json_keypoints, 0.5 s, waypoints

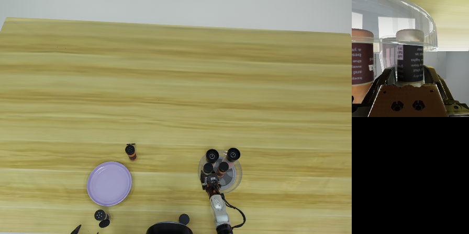R 331 -144 64, 91 21 -36, -21 98 2, 37. L 64 304 135, 91 -30 -30, 31 95 0, 65. Camera 21 -2 1218, 44 0 -90, 5 -100 2
{"right": {"points": [221.6, -168.4, 107.0, 336.9, -171.3, 63.3, 324.6, -115.7, 64.4]}, "left": {"points": [-44.6, 339.9, 171.0, 77.4, 344.9, 135.1, 51.1, 264.0, 134.9]}}

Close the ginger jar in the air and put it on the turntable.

{"right": {"points": [221.4, -163.2, 107.4, 332.8, -146.3, 65.0, 328.2, -126.9, 65.3]}, "left": {"points": [-51.3, 337.1, 170.8, 69.8, 343.6, 131.6, 44.1, 261.9, 132.2]}}
